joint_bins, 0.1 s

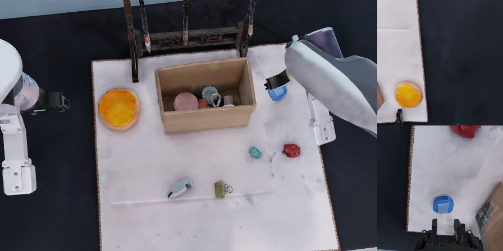R joints 91 19 -124 -48 -54 -49 11, 606 -173 67, 26 7 -96, -29 96 -1, 29. L joints -107 50 113 -82 24 -50 -56, 513 297 198, 22 0 -97, -5 100 -1, 44. Camera 170 48 999, 35 -1 -94, -4 -100 0

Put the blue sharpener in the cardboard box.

125 126 127 133 123 130 122 232 128 128 128 128 128 128 128 160
